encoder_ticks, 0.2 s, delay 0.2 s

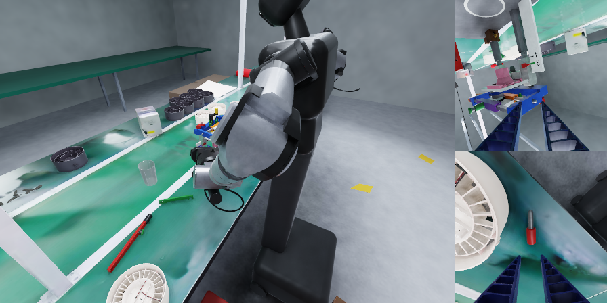R joints 28 -65 -22 -73 -89 69 6, 122 -606 61, 8 7 -99, -69 73 -1, 29. L joints 29 81 -26 -120 -151 34 91, 264 210 192, 66 -69 -29, 75 64 18, 28. Camera -163 769 644, 41 -72 -56, -87 -50 0
2366,1306,1795,1214,1040,2832,2118,29,2378,2968,1754,688,327,2430,3082,28

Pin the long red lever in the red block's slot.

2363,1305,1797,1224,1037,2833,2114,29,2378,2968,1754,688,327,2430,3082,27
